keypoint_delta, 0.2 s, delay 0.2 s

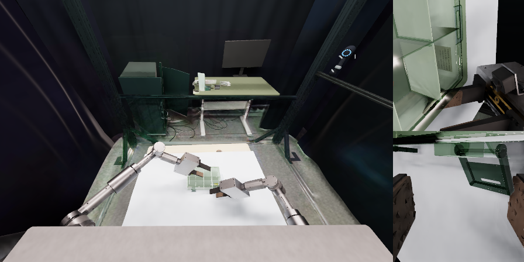R 98 737 324, -76 64 11, 65 76 2, 50. L 45 683 424, 87 49 -6, 48 -87 -4, 71. Base. Camera 773, 0 66 75, 100 0 0

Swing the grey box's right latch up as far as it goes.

R491482497496496500501503500 L500500500502496500498504500 B500500500
